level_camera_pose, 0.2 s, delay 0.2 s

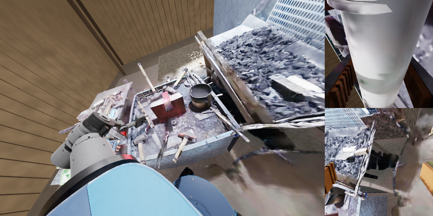R 511 144 -238, 53 62 58, 27 53 -80, 68. L -455 726 584, 44 58 69, -57 77 -29, 34. Base. Head 47 58. Camera 833, -27 71 65, 94 35 0
R628536191553562558527553420068 L386681396544558569443577471034 B500500500 E500500

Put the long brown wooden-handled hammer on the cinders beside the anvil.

L382685397541566563434569470000
